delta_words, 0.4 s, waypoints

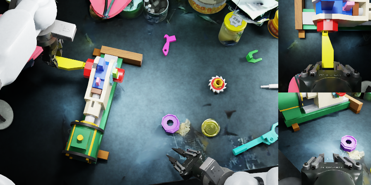R 99 1233 201, -53 70 47, 67 1 74, 25. L -252 1151 473, 0 100 -3, -23 -3 -97, 33. Camera 1278, 0 95 31, 100 0 0

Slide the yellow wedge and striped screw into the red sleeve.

R right 0 close 1 L right 11 near 2 tipaway 0 close 33
